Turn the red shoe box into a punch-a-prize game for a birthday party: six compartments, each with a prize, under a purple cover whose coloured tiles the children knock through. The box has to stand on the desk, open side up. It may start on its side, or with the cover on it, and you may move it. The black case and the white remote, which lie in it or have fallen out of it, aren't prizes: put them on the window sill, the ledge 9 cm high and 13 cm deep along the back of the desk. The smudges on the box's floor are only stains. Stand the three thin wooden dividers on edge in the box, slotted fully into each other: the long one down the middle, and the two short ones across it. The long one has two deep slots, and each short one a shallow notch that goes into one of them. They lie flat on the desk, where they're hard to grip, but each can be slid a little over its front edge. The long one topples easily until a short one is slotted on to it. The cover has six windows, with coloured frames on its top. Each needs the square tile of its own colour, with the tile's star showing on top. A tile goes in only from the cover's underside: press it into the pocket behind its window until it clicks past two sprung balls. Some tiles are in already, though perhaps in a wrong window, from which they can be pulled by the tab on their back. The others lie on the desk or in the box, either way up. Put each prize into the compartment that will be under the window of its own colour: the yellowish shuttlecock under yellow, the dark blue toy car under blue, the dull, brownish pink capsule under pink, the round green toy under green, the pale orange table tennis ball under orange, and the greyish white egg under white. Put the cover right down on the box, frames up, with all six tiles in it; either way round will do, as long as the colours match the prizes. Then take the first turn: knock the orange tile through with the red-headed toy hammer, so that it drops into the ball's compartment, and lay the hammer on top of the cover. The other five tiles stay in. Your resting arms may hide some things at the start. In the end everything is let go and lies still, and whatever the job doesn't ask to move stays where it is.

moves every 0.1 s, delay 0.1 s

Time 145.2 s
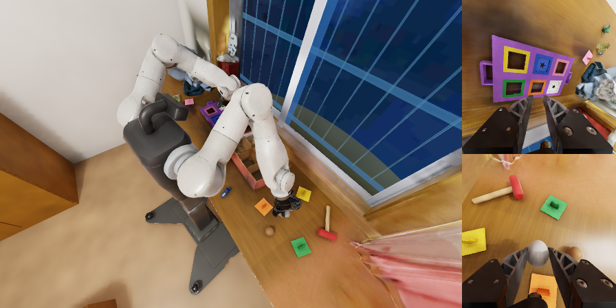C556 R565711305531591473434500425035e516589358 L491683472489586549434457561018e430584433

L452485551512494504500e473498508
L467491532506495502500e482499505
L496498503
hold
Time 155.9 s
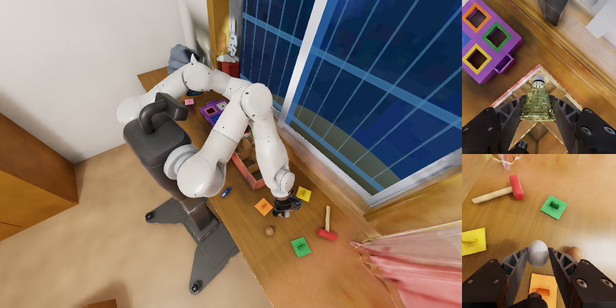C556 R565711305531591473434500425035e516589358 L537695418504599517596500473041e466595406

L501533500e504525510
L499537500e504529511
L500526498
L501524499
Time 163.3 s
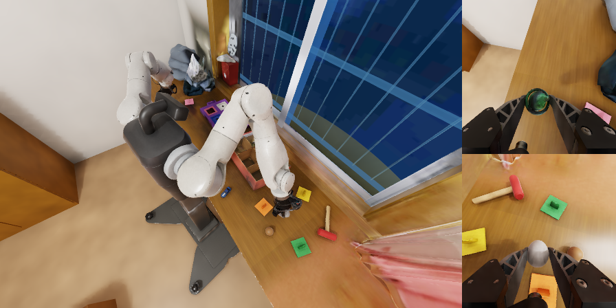C556 R565711305531591473434500425035e516589358 L375711524472592529571500570041e399602445

L592490500499509492490e524486498
L633483490497514489490e535480495
L661478471495518487490e544476491
L602486476497512492490e528484493
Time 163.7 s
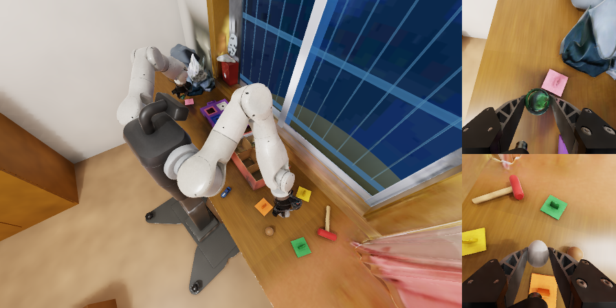C556 R565711305531591473434500425035e516589358 L425705520490595529582491557041e409596443

L606483458496515493490e530483489
L639476423492522493490e542477481
L614477439494518494490e534482484
L590482423494518497490e530484482
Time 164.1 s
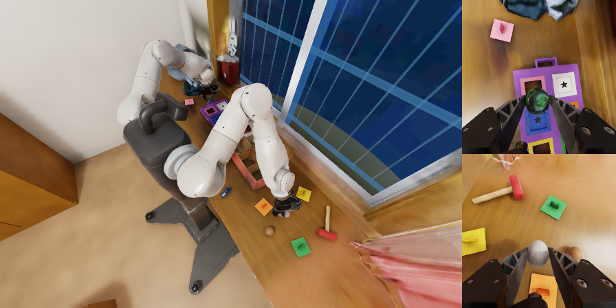C556 R565711305531591473434500425035e516589358 L467697501504597523592487538041e423589438

L603479383491525499490e540480472
L582481407494521499490e532484476
L551489408495518502490e526488477
L548489378493523505490e532486468
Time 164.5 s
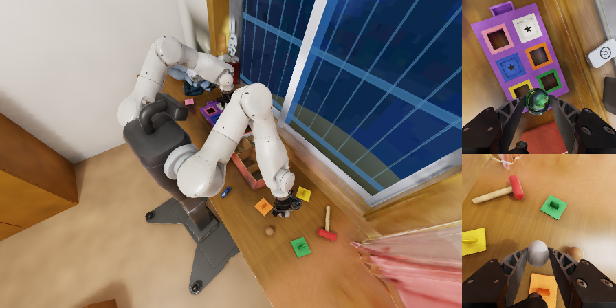C556 R565711305531591473434500425035e516589358 L499690465510599512598489513041e436583429

L538491404494519503490e525490474
L514497423496515505490e518493478
L507497411497518507490e520493473
L504499406496519507490e521493472
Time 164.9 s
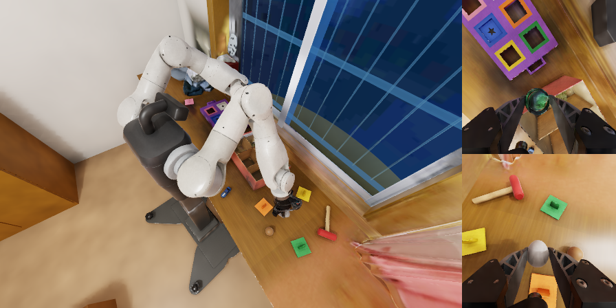C556 R565711305531591473434500425035e516589358 L512687425505600503599495487041e445579420

L496500449498510505490e510496484
L498500481500504502490e504498494
L500499496
hold
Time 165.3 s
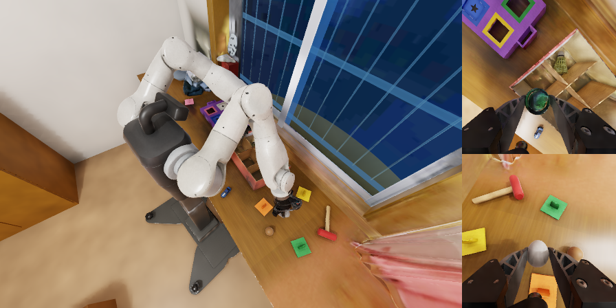C556 R565711305531591473434500425035e516589358 L512687406500600500597500474041e450578413

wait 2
L502511498
L503523498
L502533498
L502536499
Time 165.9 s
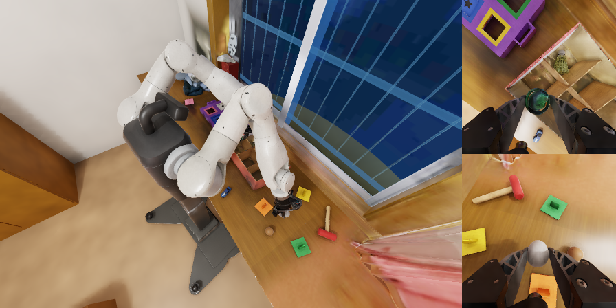C556 R565711305531591473434500425035e516589358 L513693406500600500596500474041e452580413

L501527499
L500527500
L502532501
L499538500
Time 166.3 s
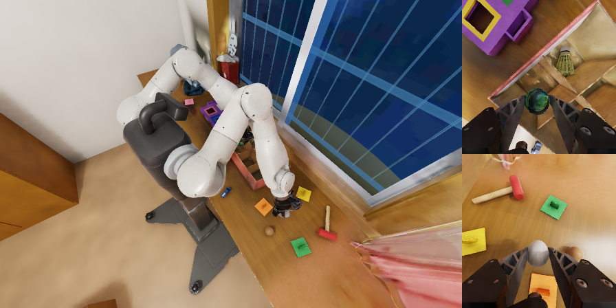C556 R565711305531591473434500425035e516589358 L513705405500600500596500474041e457587413

L500525500
L500526501
L501532501
L499523500
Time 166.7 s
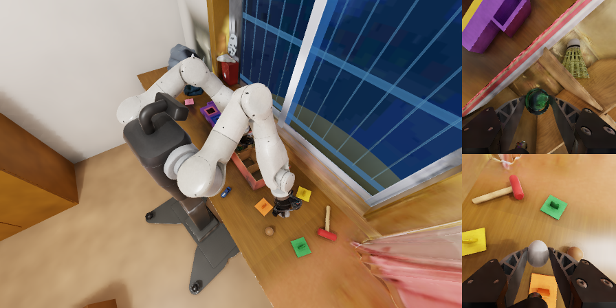C556 R565711305531591473434500425035e516589358 L513719405500600500596500474041e461595414

L500507500500500500514
L502500502500500499506e498502505
L501500501500501499505e498502505
hold
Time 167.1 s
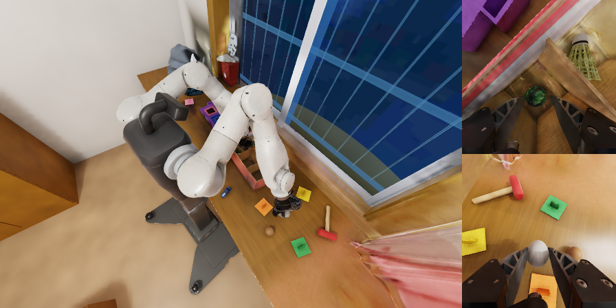C556 R565711305531591473434500425035e516589358 L513721406500600501596500473048e462599415

L499501498
hold
hold
L500489500
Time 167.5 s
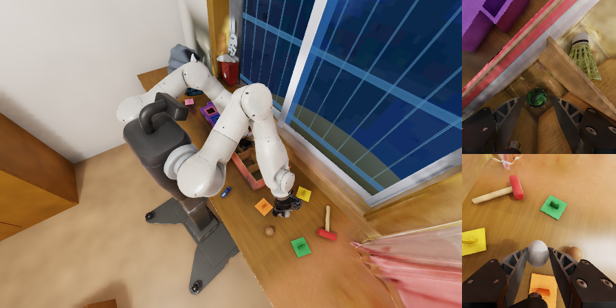C556 R565711305531591473434500425035e516589358 L513721405500600501596500473048e462598415

L500477500
L501457501
L500445500
L501440500
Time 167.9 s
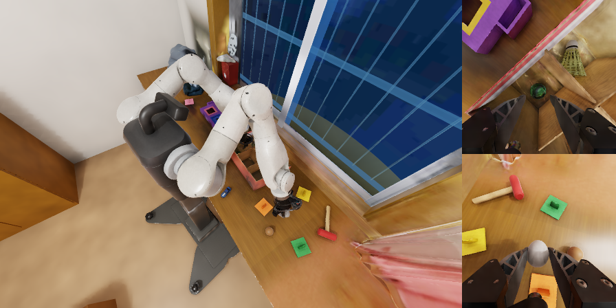C556 R565711305531591473434500425035e516589358 L513709405500600500596500473048e458591415

L500441499
L501465500
L501489500
hold
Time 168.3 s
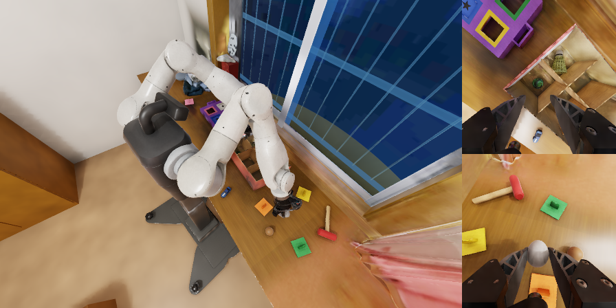C556 R565711305531591473434500425035e516589358 L513691405501600501596499473048e452580414

hold
hold
hold
L491501489497499504500e499505506
L472500465491498511500e496514518
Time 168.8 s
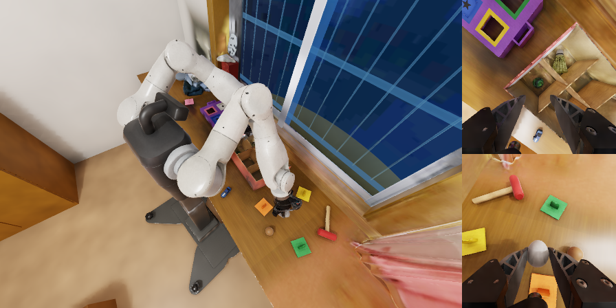C556 R565711305531591473434500425035e516589358 L512691405499600500596501473048e451581415

L458494447486499516500e493520526
L465491455488501513500e494518521
L485495479494501506500e497509510
L497499495
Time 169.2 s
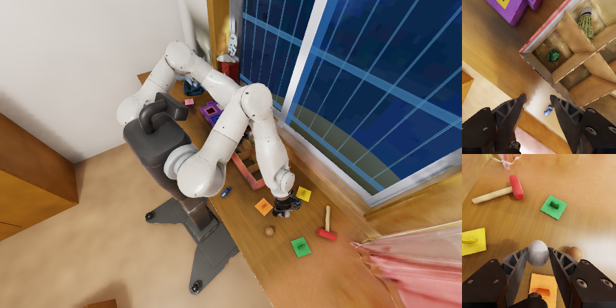C556 R565711305531591473434500425035e516589358 L499689388481597485595514473048e450587422

hold
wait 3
L499510489501503500500e507506498
L496535458501512499500e525524490
L489558417500522498500e543544479
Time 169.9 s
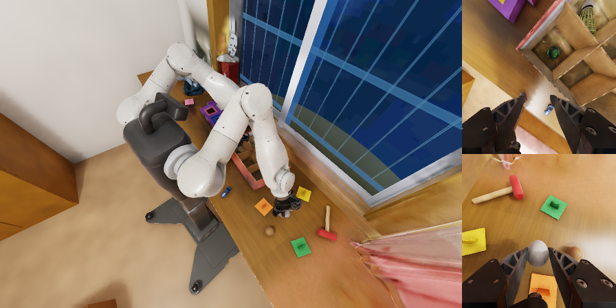C556 R565711305531591473434500425035e516589358 L500692385482597487594513469048e452590421

L481560386495527495500e547557469
L477543382491525492500e538554467
L481521415491517494500e522536475
L490506462495507498500e508515489
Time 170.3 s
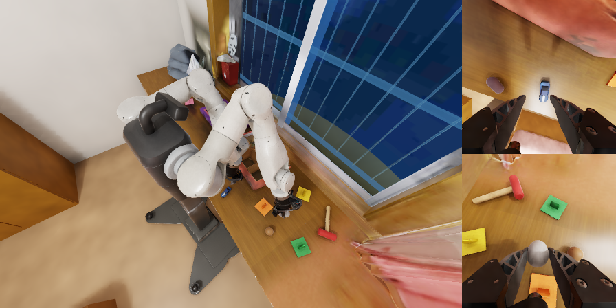C556 R565711305531591473434500425035e516589358 L492713340486598484578501437048e468609410

L500501494
hold
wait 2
L501516501
L502530502500501499500
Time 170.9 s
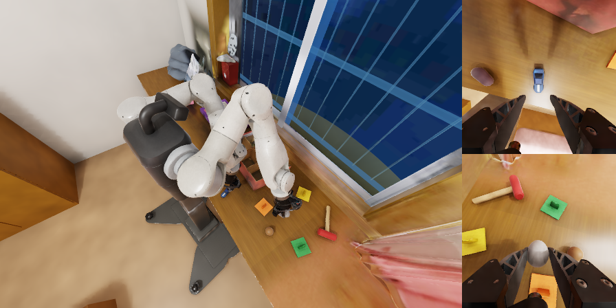C556 R565711305531591473434500425035e516589358 L492714338487598483578500437048e470612408

L499523501
L500522500e501522500
L500531500e502529498
L498524500
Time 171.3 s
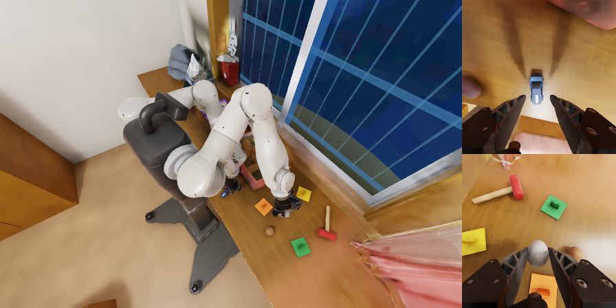C556 R565711305531591473434500425035e516589358 L493724338487598484577499436048e471619407

L500508500500500501460
L501501500500500500460
L499501500501500500466
L499501500501500500475
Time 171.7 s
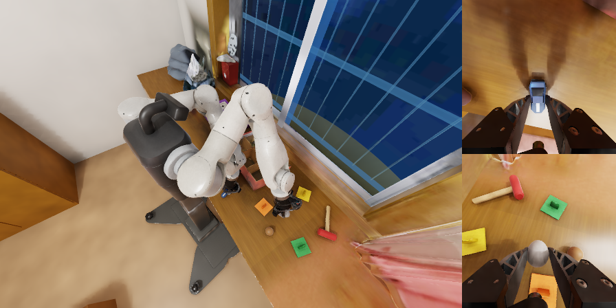C556 R565711305531591473434500425035e516589358 L493728338487598483577500437026e471623407

L499501500500500500475
L499501501500500500475
L499498501
L499495501
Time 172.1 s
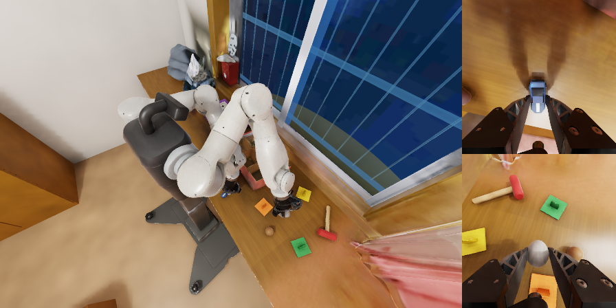C556 R565711305531591473434500425035e516589358 L493728338487598484577500437026e471623407

L499488501
L499482501
L500464500
L500448500e492477513
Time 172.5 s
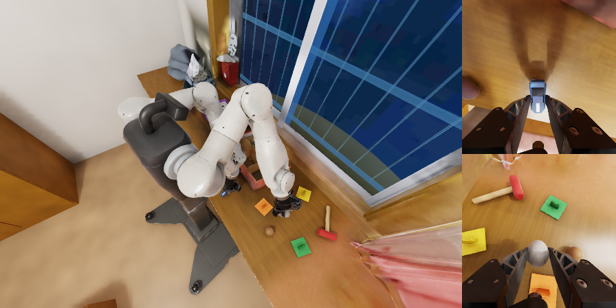C556 R565711305531591473434500425035e516589358 L492722338487598484577500437026e470620408

L500465500e494487510
L499489500
hold
hold
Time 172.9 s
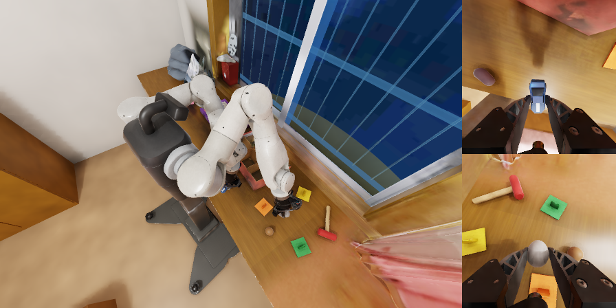C556 R565711305531591473434500425035e516589358 L492711338487598484577500437026e468615411

hold
L508493507499498500490e497496504
L529472524495493501490e488485516
L551444543491488500490e477474528
L563424555488486496490e469468533
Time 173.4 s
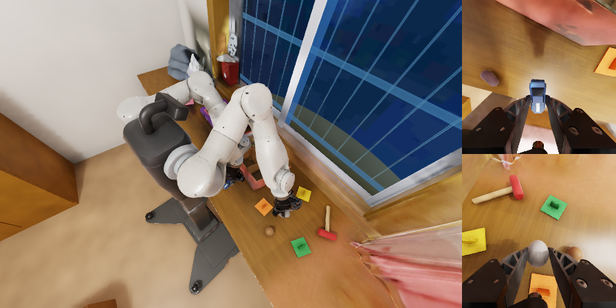C556 R565711305531591473434500425035e516589358 L499703345486596478581498441026e465611415

L554421552487489493490e468471528
L535442538491493493490e477480519
L514475516496497497490e490492507
L502495502
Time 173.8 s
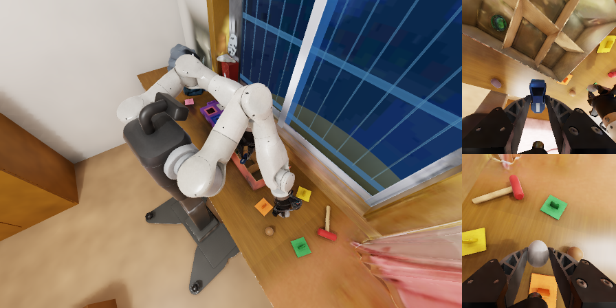C556 R565711305531591473434500425035e516589358 L517677363497593463587484453026e455601425

hold
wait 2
L505503502501501499490e503500497
L516512512505501498490e509502492
L530522525511501496490e516505485
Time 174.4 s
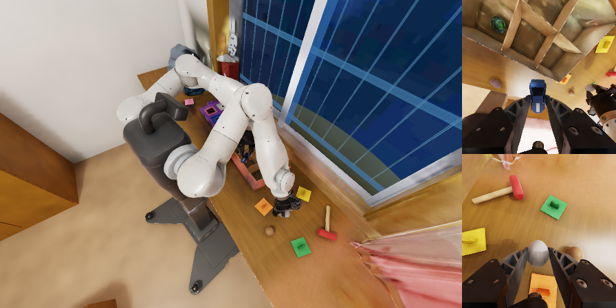C556 R565711305531591473434500425035e516589358 L520678364498594465586484452026e457602423

L541529537515502495490e521508479
L546530545519503494490e523510473
L547526550521504494490e523511471
L544518549521504494490e521511470
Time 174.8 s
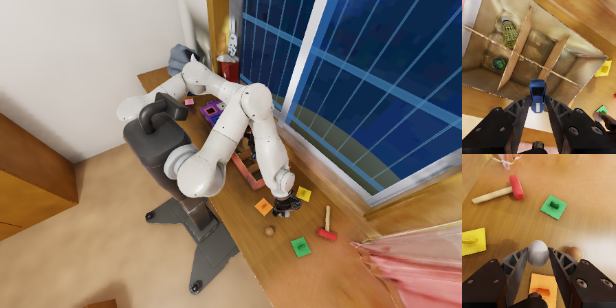C556 R565711305531591473434500425035e516589358 L535689379503599487583490445026e464604415

L538509545520504494490e517509473
L530502536516503495490e512507478
L518500522510502497490e508506486
L508500510504500499490e503503494
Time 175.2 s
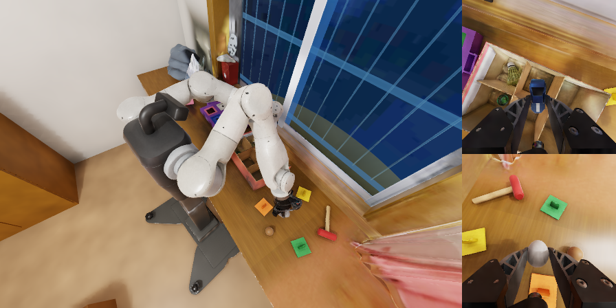C556 R565711305531591473434500425035e516589358 L548692395510599511579499438026e470607406

L502500502
hold
hold
hold
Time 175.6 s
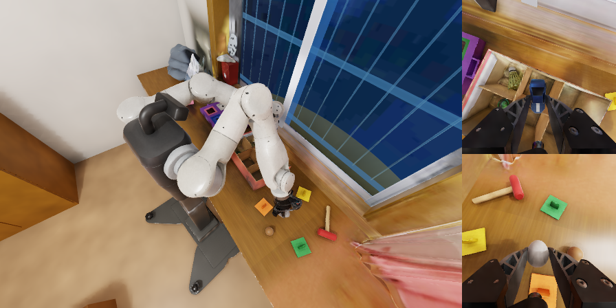C556 R565711305531591473434500425035e516589358 L550692396511598514579500439026e471609404

L499516499
L498531499
L496529499
L498527500e504507492
L500532500e505511489
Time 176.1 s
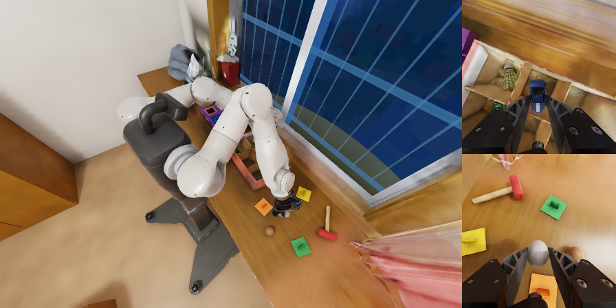C556 R565711305531591473434500425035e516589358 L549703395511599513579499439026e472614403

L500536501
L500525502
L500526501
L501531501
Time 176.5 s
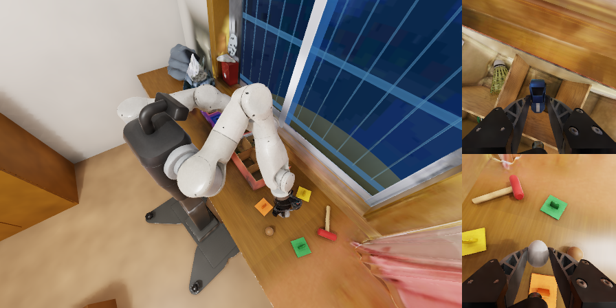C556 R565711305531591473434500425035e516589358 L549714396511599513579500439026e473618400

L499524499e503512490
L501507500500500500514e502501493
L502498504501501499506
L501499502
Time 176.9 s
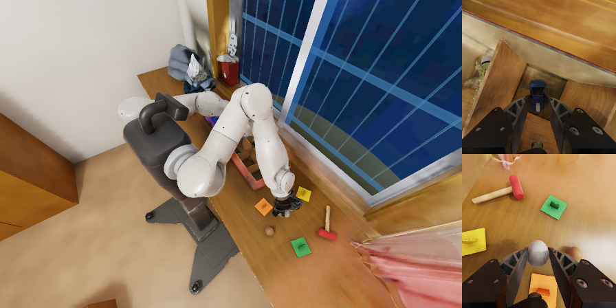C556 R565711305531591473434500425035e516589358 L549721395511599513579500438034e474623398

hold
hold
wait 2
L500488501
L500477501
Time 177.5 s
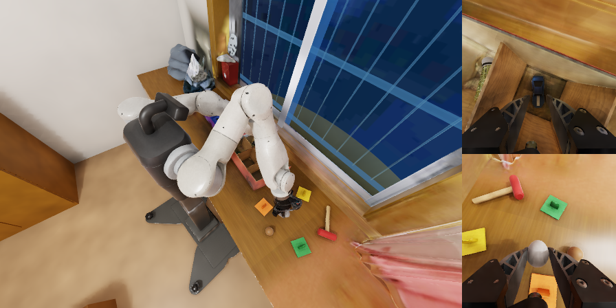C556 R565711305531591473434500425035e516589358 L549720395511599513578500438032e474619399

L501458501
L499446499
L501439500
L500441499
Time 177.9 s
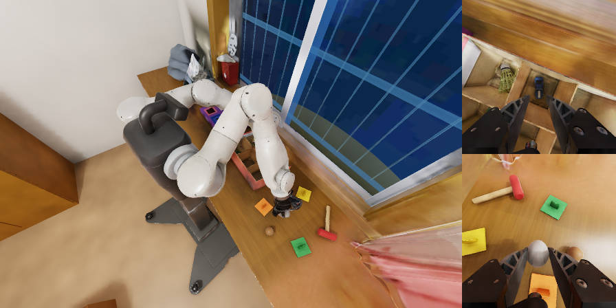C556 R565711305531591473434500425035e516589358 L549703396511598514579500438032e472610401

L500465499
L501489499
L498501498
L499501498
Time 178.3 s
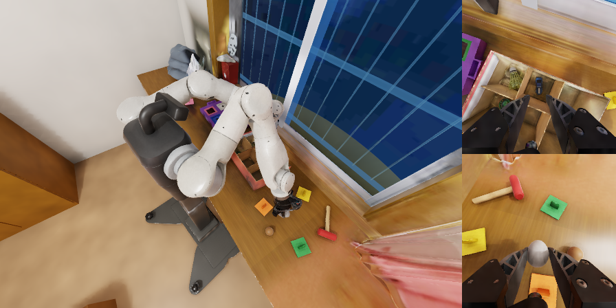C556 R565711305531591473434500425035e516589358 L549691396511598514578500438032e470602402

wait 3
L503490516501496499500e498497503
L508461561503487494500e489485515
L510418621505475487500e474468529
L506436591504481489500e480476521
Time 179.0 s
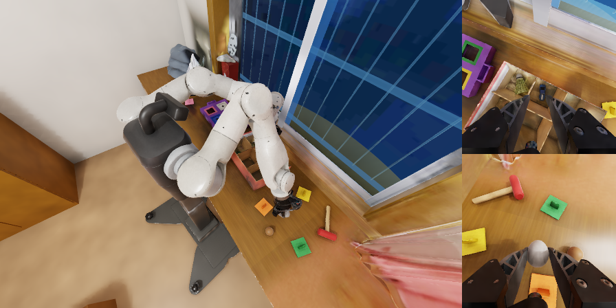C556 R565711305531591473434500425035e516589358 L550681412514598517585497448032e467599405

L492414605505478485500e471470523
L466374637503471479500e453458530
L471393617504475482500e461468524
L452393598503477480500e458471518
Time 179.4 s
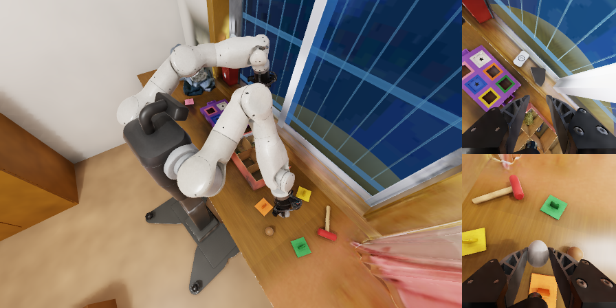C556 R565711305531591473434500425035e516589358 L544640461528591530595477481032e453585417

L421377603501475475500e443467519
L432394590503478478500e452473515
L435420557502485482500e460482508
L429430548500486482500e459486508
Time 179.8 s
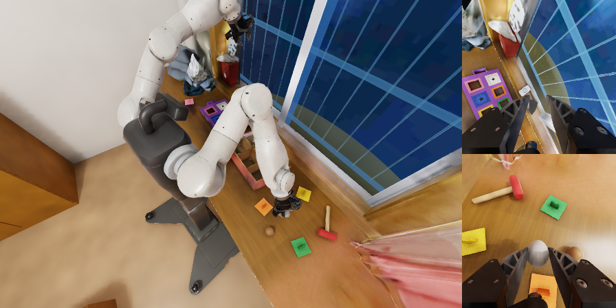C556 R565711305531591473434500425035e516589358 L519601495543580542587451506032e435575423

L426429551502485483500e460488507
L474475514501495494500e487496501
L498498501
hold
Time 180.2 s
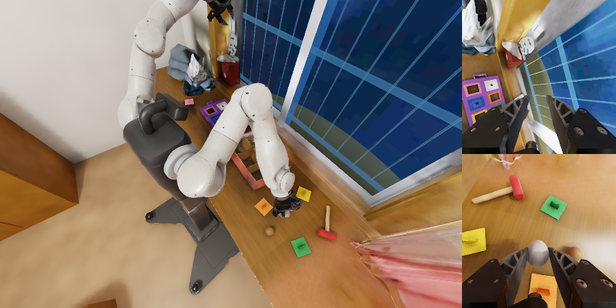C556 R565711305531591473434500425035e516589358 L500582508549572549576437517032e424571425

hold
hold
hold
R502497508501502499490e498493497
R506490529504506496490e494476487
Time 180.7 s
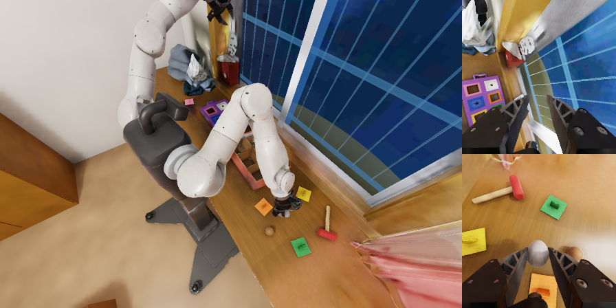C556 R565711306530591473433500426035e515585356 L499582508549572549576437517032e424571425

R510479558510511494490e488457474
R507465582515515495490e482446463
R499454590517515497490e476446458
R491452583516512500490e476456460
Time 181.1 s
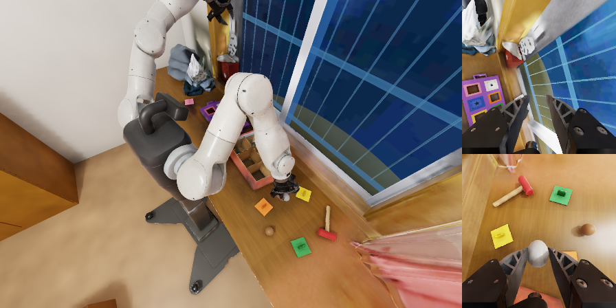C556 R566701328531593478421512440035e511573348 L499582508549572549576437517032e424571425

R489464556512507501490e483473472
R496482526506502500490e492488487
R499496506
hold
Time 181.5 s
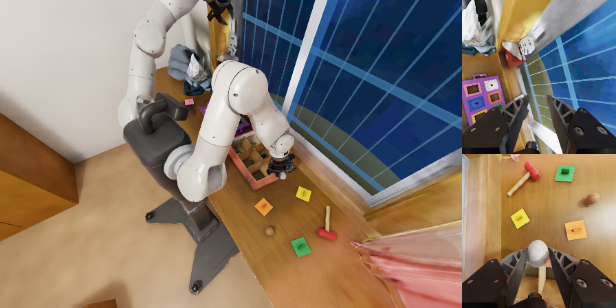C556 R563690346529595488416519450035e505562338 L499582508549572549576437517032e424571425

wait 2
R475508515504501509490e503500497
R428518541511501525490e509500491
R416516548513499528490e511500489
R453506525507498515490e506500494
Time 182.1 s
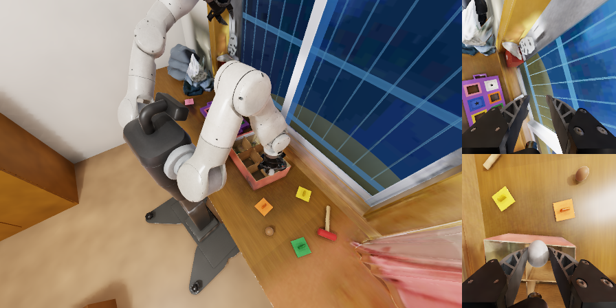C556 R542695358503600499413502452035e507562336 L499582508549572549576437517032e424571425

R488500505501499504490
hold
hold
hold
